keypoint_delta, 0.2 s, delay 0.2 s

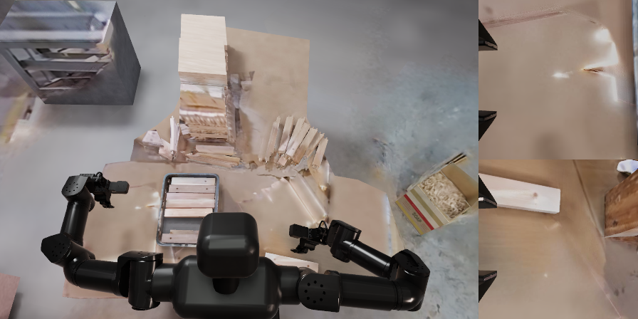R 262 1335 311, -46 89 7, 15 -1 99, 66. L -577 1296 495, 5 100 -1, -3 -1 -100, 64. Camera 1428, 1 88 48, 100 -1 0

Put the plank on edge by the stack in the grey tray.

R539503449496498508500499498 L500500500500500496500500505
